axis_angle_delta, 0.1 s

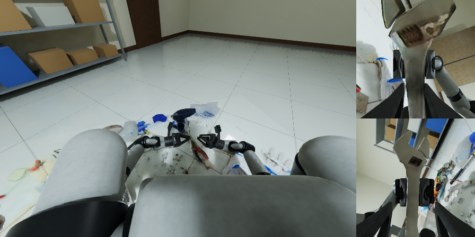R 448 -67 208, 26 95 19, 37 9 -93, 49. L 439 6 212, 19 -98 0, -37 -7 93, 23. Base. Camera 64 60 759, 70 0 -71, 1 -100 0

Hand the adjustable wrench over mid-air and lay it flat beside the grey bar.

right position: 0.8 2.0 0.5; rotation: 0.18 0.12 -0.98 1.3; gripper: 4.9
left position: 0.0 0.0 0.0; rotation: 0.96 0.09 0.27 0.1; gripper: 0.0
base: 0.0 0.0 0.0
